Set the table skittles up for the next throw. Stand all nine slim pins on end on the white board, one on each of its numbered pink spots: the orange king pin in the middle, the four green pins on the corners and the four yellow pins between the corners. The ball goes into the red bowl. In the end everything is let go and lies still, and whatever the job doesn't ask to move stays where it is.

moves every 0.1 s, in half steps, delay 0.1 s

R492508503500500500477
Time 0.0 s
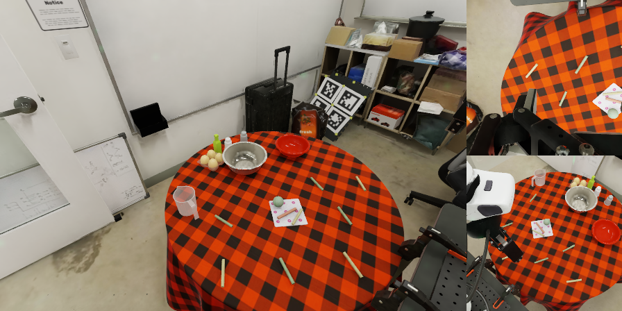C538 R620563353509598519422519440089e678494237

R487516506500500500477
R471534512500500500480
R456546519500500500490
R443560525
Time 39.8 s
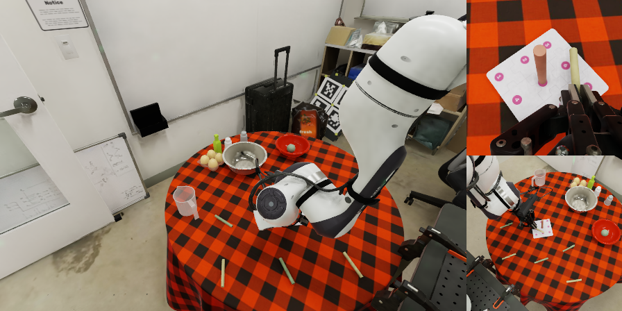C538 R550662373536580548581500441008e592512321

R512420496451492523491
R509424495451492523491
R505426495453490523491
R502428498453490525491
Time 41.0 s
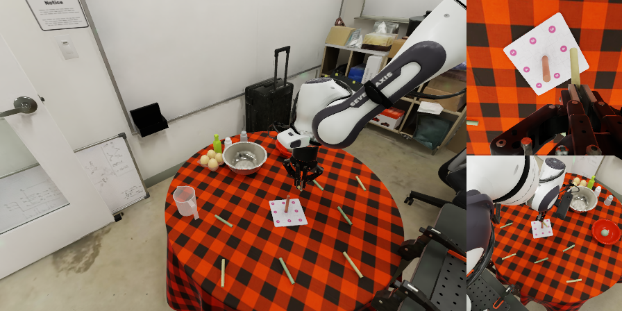C538 R553638382499599486587494452008e629499338

R463516562444490533491
R461514564444490534491
R456520561445490536491
R456524557445492536491
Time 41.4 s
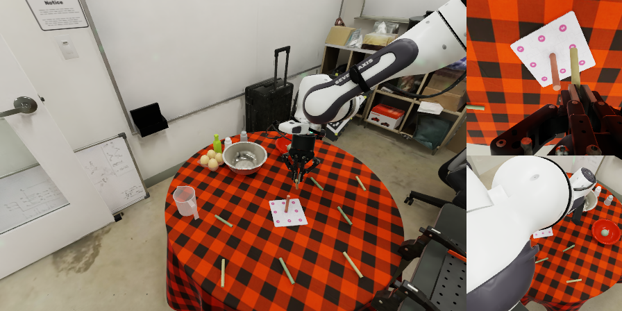C538 R553640390490592463590493457008e634512349

R455540537445492538491
R455550521449492536491
R461542512460494530491
R464538503471498524491
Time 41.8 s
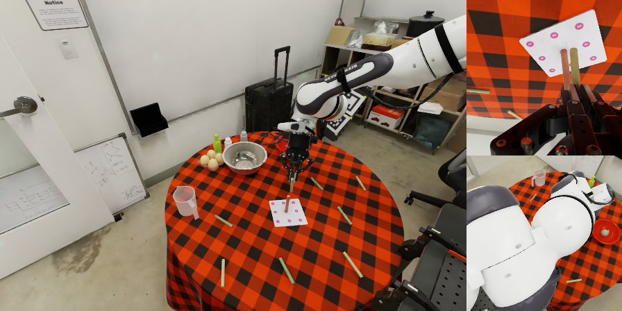C538 R550646394481580443592495462008e635530358

R468528501479498519491
R471516498484498516491
R475508498488496512491
R479504497492496511491
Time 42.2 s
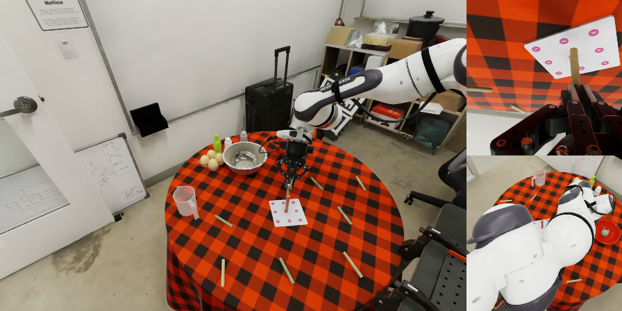C538 R548652393476573436592497462008e635541361

R484504500493496509491
R488506502493498509491
R490508503493498509491
R493510505493498509491
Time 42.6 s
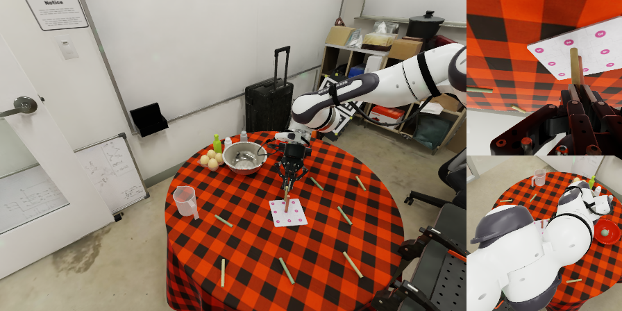C538 R546654393476572435593497462008e634544361

R493508505495498509491
R495508505495498507491
R495504505495496507491
R493500507497496507491
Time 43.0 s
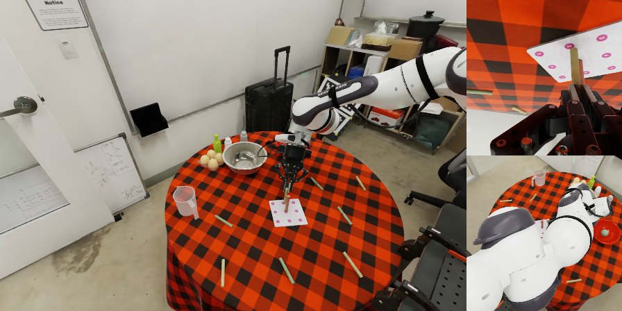C538 R546656392475572435592497462008e633545362

R495498507497496507491
R497498505497496507491
R497498505497496507491
R499498504495498505491
